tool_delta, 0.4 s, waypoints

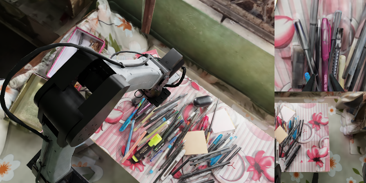R 346 356 -131, 28 89 36, 78 0 -62, 98. L 55 713 237, 7 100 7, 68 0 -73, 16. Camera 774, 0 94 34, 100 0 0

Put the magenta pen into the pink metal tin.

L500505538500492501499
